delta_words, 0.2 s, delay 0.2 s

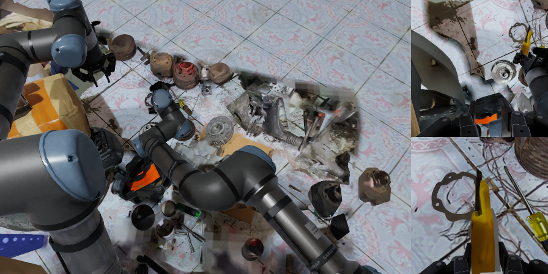R -186 1221 777, -8 91 41, 98 0 20, 38. L -343 827 645, 1 100 -2, 91 0 42, 38. Camera 1254, 0 89 47, 100 0 0

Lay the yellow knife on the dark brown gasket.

R down 12 tipaway 0 close 38 L right 0 tipaway 0 close 1
